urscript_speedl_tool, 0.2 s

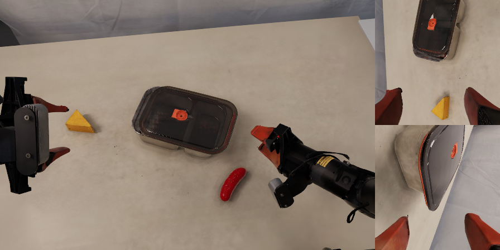R 157 587 305, -62 42 66, -40 -90 19, 56. L -206 438 247, 46 72 52, -2 60 -80, 60. Camera 717, 0 86 50, 100 0 0

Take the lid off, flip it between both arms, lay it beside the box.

speedl(in_tool([0.017, -0.005, 0.005, -0.03, 0.10, -0.10]), a=5) # right
rq_move(113) # right
speedl(in_tool([0.000, 0.000, 0.000, 0.00, 0.01, 0.05]), a=5) # left
rq_move(101) # left
